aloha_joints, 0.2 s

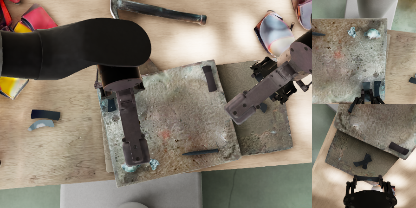R joints 96 65 -122 -109 -3 7 64, 338 -288 86, -1 -1 -100, 79 61 -1, 58. L joints -90 16 119 -97 1 5 -61, 327 15 51, 0 0 -100, -22 97 0, 14. Camera 151 -7 857, 19 -6 -98, -2 -100 6
[-1.563, 0.273, 2.076, -1.690, 0.025, 0.091, -1.059, 0.19, 1.681, 1.138, -2.121, -1.910, -0.050, 0.115, 1.125, 0.83]

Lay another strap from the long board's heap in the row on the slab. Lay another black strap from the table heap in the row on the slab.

[-1.584, 0.256, 2.111, -1.685, 0.000, 0.091, -1.027, 0.38, 1.651, 1.058, -2.092, -1.920, 0.018, 0.281, 1.102, 0.73]
